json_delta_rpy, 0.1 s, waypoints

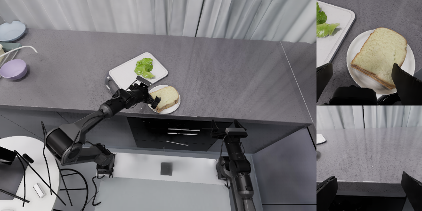R 180 -269 57, 97 10 -21, 9 -100 -4, 100. L 289 92 89, 56 -38 -74, -57 -82 -1, 100. Camera -180 24 815, 49 3 -87, 7 -100 0

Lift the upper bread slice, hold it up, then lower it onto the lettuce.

{"left": {"position": {"x": 3.4, "y": -23.3, "z": 9.2}, "rotation": {"roll": 0.0, "pitch": 0.7, "yaw": -2.2}}}
